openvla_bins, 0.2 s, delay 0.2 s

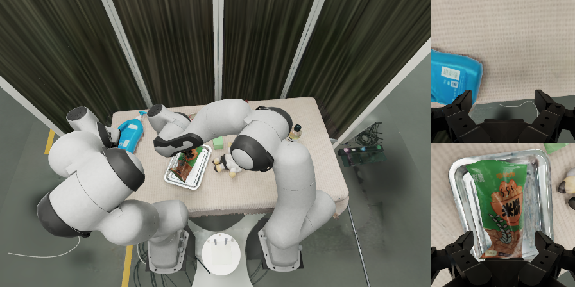R -171 52 1198, 20 55 81, 87 28 -40, 85. L -476 53 1114, 0 48 88, -1 88 -48, 85. Camera 1168, -1 -48 -88

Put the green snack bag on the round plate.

128 128 128 128 128 128 255 128 128 128 128 128 128 255
